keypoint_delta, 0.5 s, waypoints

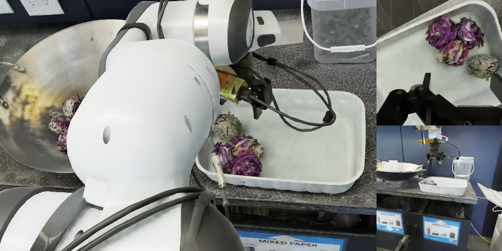R -40 693 569, 0 100 -4, -80 2 60, 79. Camera 873, -17 78 61, 98 21 0

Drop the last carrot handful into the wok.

R505532500488502502500497502
